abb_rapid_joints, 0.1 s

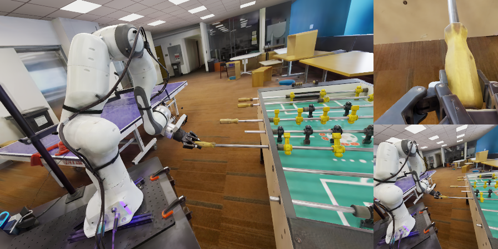R joints 32 28 8 -140 -92 119 -10, 446 148 73, 64 -56 -52, -70 -71 -11, 37. Camera 139 -528 562, 32 85 -42, 88 -42 -19
MoveAbsJ [32.2,27.9,8.5,-139.7,-91.9,119.3,-9.6], vmax, fine, tool0;
g_MoveTo 36.8;

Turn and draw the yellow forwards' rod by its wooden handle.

MoveAbsJ [33.2,27.0,8.4,-144.7,-103.5,118.0,15.8], vmax, fine, tool0;
g_MoveTo 0.1;
